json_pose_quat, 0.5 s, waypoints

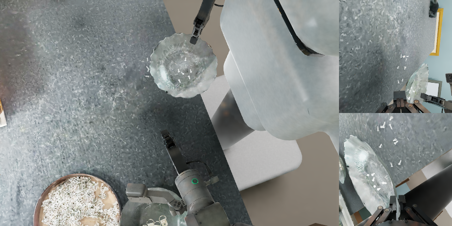R 67 -212 65, 54 54 -65, -45 -47 -76, 4. L 229 3 92, 6 -86 -51, 3 -51 86, 0. Camera 264 132 942, -7 -20 -98, -94 35 0
{"right": {"position": [0.067, -0.212, 0.065], "rotation": [0.386, -0.841, 0.341, -0.164], "gripper": 0.004}, "left": {"position": [0.229, 0.003, 0.092], "rotation": [0.495, 0.868, 0.027, 0.018], "gripper": 0.000}}

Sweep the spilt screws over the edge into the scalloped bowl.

{"right": {"position": [-0.071, -0.242, 0.038], "rotation": [0.378, -0.842, 0.351, -0.158], "gripper": 0.000}, "left": {"position": [0.226, -0.108, 0.068], "rotation": [0.498, 0.866, -0.036, -0.017]}}
